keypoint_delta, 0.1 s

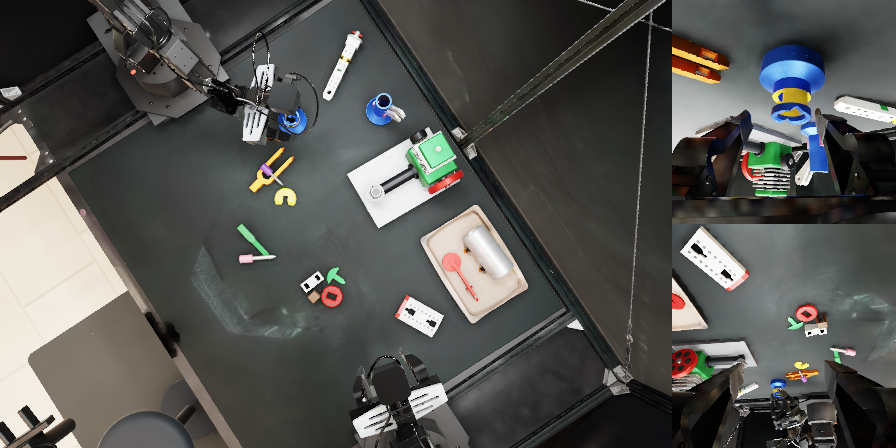R 77 863 -206, -22 82 53, -92 1 -39, 67. L -87 1007 247, 65 75 -12, 17 2 99, 57. Camera 1059, 0 100 4, 100 0 0

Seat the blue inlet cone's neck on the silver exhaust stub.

R500500500500500500500500500 L495505503495503500498504509
